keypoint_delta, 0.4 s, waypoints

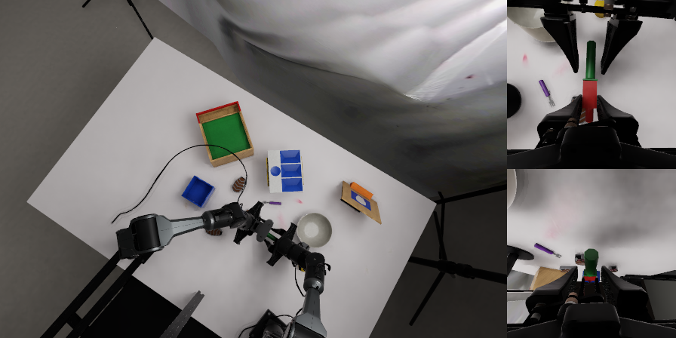R 67 1113 -36, -55 74 39, -55 3 -84, 40. L 12 1106 -1, 32 93 -18, -54 2 -84, 24. Camera 1187, 0 98 19, 100 0 0

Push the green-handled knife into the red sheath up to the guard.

R514475503501500502497500494 L494512494513498518488499478
